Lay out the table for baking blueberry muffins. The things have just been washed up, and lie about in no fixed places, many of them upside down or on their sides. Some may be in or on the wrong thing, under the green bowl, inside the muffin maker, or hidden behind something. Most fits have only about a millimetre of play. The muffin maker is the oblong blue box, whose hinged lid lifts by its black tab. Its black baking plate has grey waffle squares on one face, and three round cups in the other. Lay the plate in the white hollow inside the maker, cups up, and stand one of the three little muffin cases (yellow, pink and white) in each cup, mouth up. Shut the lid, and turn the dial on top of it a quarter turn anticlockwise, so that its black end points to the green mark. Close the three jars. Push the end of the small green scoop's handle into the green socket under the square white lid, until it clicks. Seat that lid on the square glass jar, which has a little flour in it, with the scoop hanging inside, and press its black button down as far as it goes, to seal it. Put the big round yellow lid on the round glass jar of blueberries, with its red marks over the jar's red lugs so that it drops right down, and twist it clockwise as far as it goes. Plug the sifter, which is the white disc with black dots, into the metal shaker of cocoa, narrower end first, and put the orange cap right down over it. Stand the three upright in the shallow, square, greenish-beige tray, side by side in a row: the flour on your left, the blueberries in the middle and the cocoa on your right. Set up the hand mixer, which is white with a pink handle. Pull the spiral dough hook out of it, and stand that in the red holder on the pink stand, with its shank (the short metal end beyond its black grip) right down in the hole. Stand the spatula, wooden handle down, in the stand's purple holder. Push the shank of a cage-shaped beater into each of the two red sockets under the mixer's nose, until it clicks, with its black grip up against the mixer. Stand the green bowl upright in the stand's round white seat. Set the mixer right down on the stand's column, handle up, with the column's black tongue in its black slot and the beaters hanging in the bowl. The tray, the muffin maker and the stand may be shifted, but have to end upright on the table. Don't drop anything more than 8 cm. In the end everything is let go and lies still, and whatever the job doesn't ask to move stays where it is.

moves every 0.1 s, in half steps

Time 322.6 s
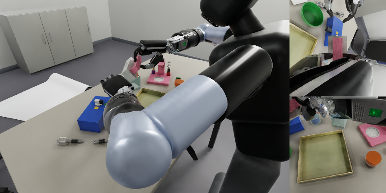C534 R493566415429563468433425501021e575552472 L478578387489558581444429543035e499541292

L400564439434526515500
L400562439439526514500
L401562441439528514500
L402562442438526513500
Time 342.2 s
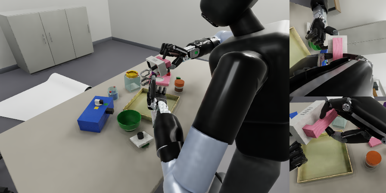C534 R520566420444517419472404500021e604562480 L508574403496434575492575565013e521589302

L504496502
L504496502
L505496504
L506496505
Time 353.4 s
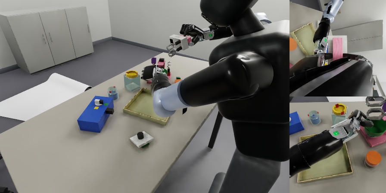C534 R550556467443517419472404500021e637541476 L510605474506550587401493511002e519582374

L500508500
L500506500
L500500500
hold
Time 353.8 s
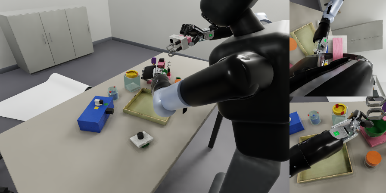C534 R550556467443517419472404500021e637541476 L510605475506550587401493511002e519582374

hold
hold
L500500500500500500520
L500500500502500499520
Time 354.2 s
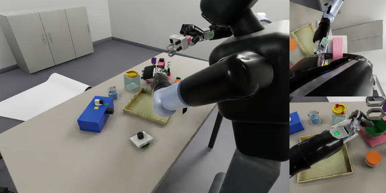C534 R550556467443517419472404500021e637541476 L510605475506550587401493511009e519582374

L500500500502500499512
L500502500500500500505
hold
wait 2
L500496493
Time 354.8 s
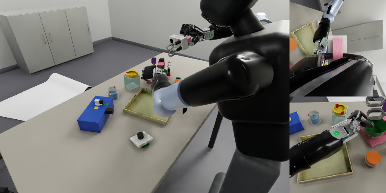C534 R550556467443517419472404500021e637541476 L510605474506550587401493511015e518582373

L501492487
L497486472
L498480462
R493504500500504490490 L489468461
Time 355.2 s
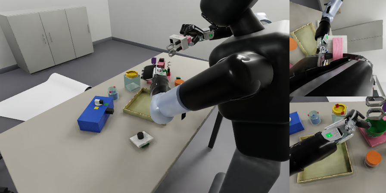C534 R550557467443518420470405500021e637541476 L510601469506550587401493511015e515585368

R484506502503508480490 L484458464
R467512506506516461490 L467434472
R454518508509524444490 L454418481
R447518506512526437490 L450406489
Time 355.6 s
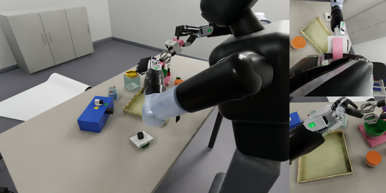C534 R542560468443542430439420501021e634541477 L503588463506550586401494511015e509582363

R445518505511526436490 L451406491
R443516506509526434490 L464430491e459456495
R444518508509526434490 L477454495e468462496
R443516506511526436490 L489478498
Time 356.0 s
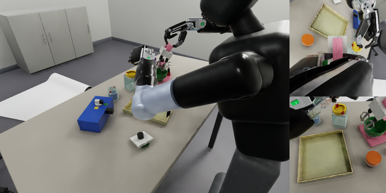C534 R531565470461573445409460512021e623545480 L496576462506550587401494511015e502576362

R441518508512526435490e402518514 L497490500
R451516513510522446490e409504507
R460516519507518455490
R480516534505512472490 Le484480499
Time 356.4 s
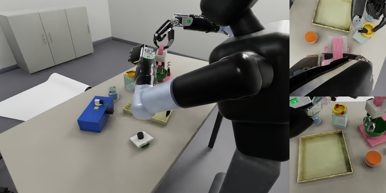C534 R522569473484588454403496525021e607546482 L496575462506550587401494511016e501575362

R498516541502506489490 Le482476498
R507524544e503484500 L497496502
R508530536e504482499 L498500501
R507524527
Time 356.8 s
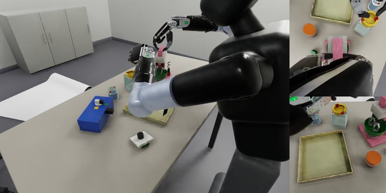C534 R523574480487588455403499526021e606545482 L496575462506550587401493511016e500572362

R504518516
R501510509 Le486480498
R501504504 Le489482498
hold
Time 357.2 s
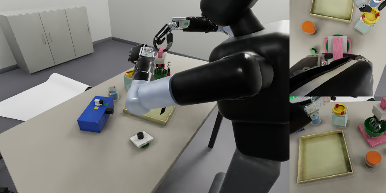C534 R523576482487588455404499526021e606545482 L496574462506549587401493511016e498570361

hold
hold
hold
hold
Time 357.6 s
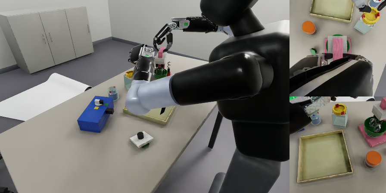C534 R523576482487588455404499526021e606545482 L496575462506550587401493511016e498570361

hold
hold
hold
R501502502
R501504502
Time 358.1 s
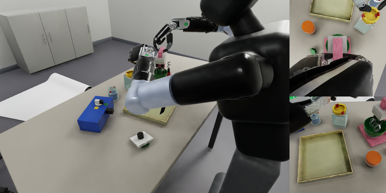C534 R523576482486588455404499527021e606545482 L496575462506550587401493511016e498570361

R500508500
R498508501
R499508498500502500490e499484498
R499508498e499480498
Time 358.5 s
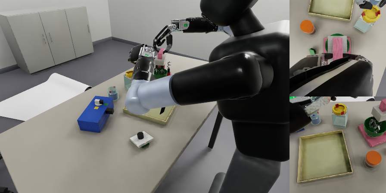C534 R523578482486588455404499528021e606544482 L496575462506550587401493511016e498570361

R500504500
R500506500
R500508500
R500510500
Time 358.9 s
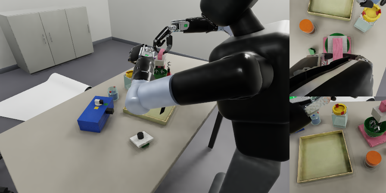C534 R523579482486588456404498528021e606543482 L496575462506550587401493511016e498570361

R500506500
R499506498
R499508498e496486498
R502510499e496486498
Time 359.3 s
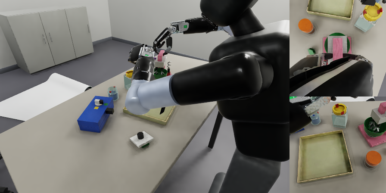C534 R523581482486588455404499528021e605542482 L496575462506550587401493511016e498570361

R500504500
R500504500
R500508500
R502508499
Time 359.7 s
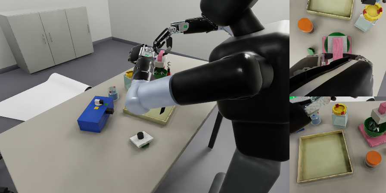C534 R523581482485588456404498528021e606542481 L496575462506550587401493511016e498570361

R500500500
hold
hold
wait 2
R500500500500500500521
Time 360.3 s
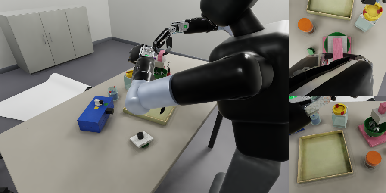C534 R523581482486588456404498528022e605542481 L496575462506550587401493511016e498570361

R500500500500500500521
R500500500500500500515
R500500500500500500505
hold
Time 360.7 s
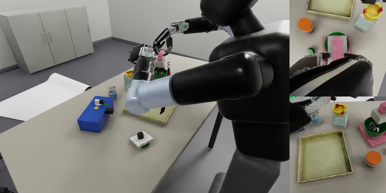C534 R523581482486588456404498528032e605542481 L496575462506550587401493511016e498570361

hold
hold
R502492503 L490508490496504501540
R503482508 L478516479491508501540
R506462518 L454530459484514504540
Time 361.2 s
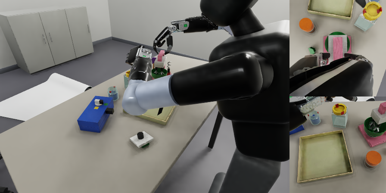C534 R523579483486589456404499528032e606541481 L493577459510554584402493516057e495567358

R506450525 L436542442477520506527
R505458521 L422550433471520508514e458436449
R502472513 L421552431469522508505e465436458
R502486506 L417550429470524507500
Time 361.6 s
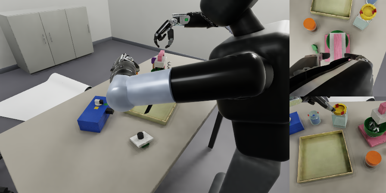C534 R524572487486589456404499528032e606538481 L477588445521570568406494534075e488557349

R501494502e500482497 L417552429470522507500
Re500480497 L419552432471522508500
L423552434471522508500
L441550452477516506500
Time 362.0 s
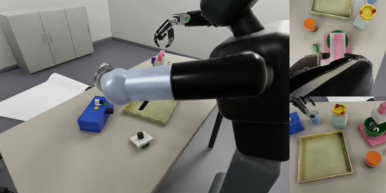C534 R524572487486588456404499528032e606536481 L461599431526583549413498550075e486552347

L459546470484512504500
L486534491490506500500
L500520503
Re498486497 L505512504
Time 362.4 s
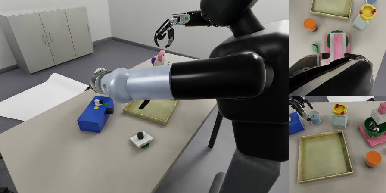C534 R524572487486588455404499528032e606536481 L458604429527586543415500553075e487553350

Re499488498 L503506500
L502504499
L502504499
L502504499
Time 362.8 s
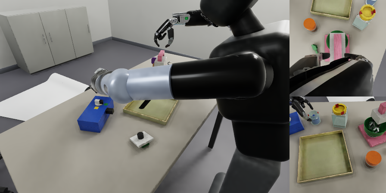C534 R524572487486589456404498528032e606535481 L458605429527586543415500553075e487553350

L502504499
hold
hold
hold
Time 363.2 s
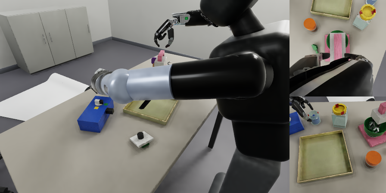C534 R524572487486588456404499528032e606535480 L458605429528586543415501553075e487554350

hold
L501504502
L502508503
L503514508
L505520511
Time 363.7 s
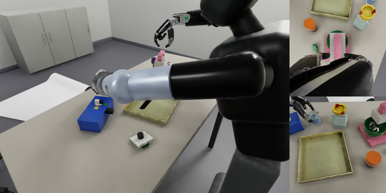C534 R524572487486588456404498528032e606535480 L459607430528586543415501553075e488555352

L506518508
L504512505
L500506503501500502460
L500502500500502500460
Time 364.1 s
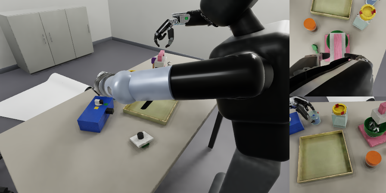C534 R524572487486588456404498528032e606535480 L459610431527586543416500554054e489556353

L500500500500500500460
L500500500498500501460
L500500500498500501460
L500500500500500500460
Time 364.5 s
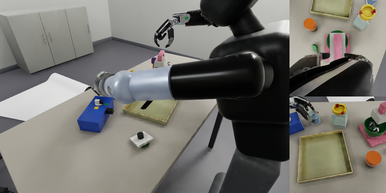C534 R524572487486588456404498528032e606535480 L459610431527586543416500554051e489556353

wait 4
L500490500
L500482500
L516464496500506500490
L533450494500514500490
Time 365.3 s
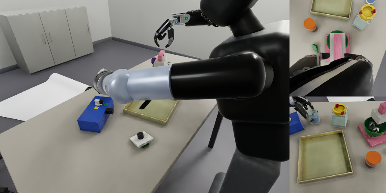C534 R524572487486588456404498528032e606535480 L462605430529586541417501556051e487553350

L569456483503528500490
L601468472503540500490
L619486464500548500490
L625494462502550499490
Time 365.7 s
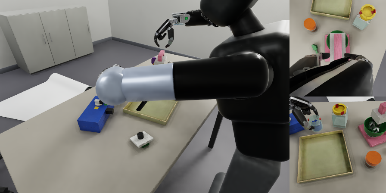C534 R524572487486588456404498528032e606535480 L480600425538586533434500575051e485548341

L628504462502548499490
L624508463503548500490
L595520471503538500490e501518492
L566530479500526500490e503528498
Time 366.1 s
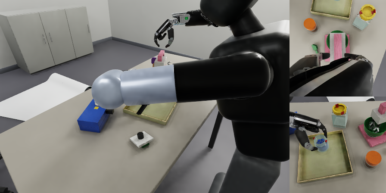C534 R524572487486588456404498528032e606535480 L505603417547586519464499593052e484548337

L536530492499512498490
L513522498
L500512500
hold
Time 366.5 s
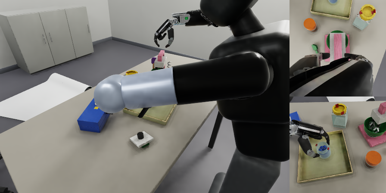C534 R524572487486588456404498528033e606535480 L509607416548586517467500594052e485551338

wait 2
L500500503
L500504503
L500506500
L500508500
